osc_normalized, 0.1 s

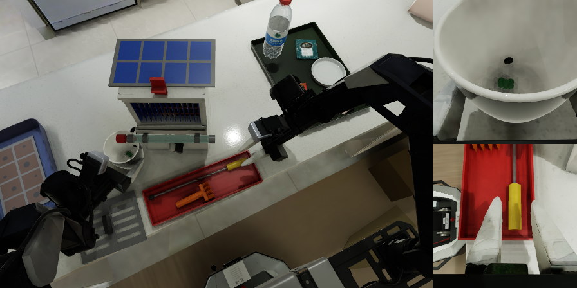R 358 -115 56, 4 79 -62, 100 -5 0, 26. L 493 164 45, 58 -76 -30, -79 -61 1, 84. Camera 174 48 717, 34 -16 -93, -42 -91 0

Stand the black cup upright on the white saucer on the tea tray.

[0.000, 0.000, 0.000, 0.000, 0.000, 0.000, 0.46, -0.021, 0.033, 0.022, 0.000, -0.002, -0.005, -0.18]
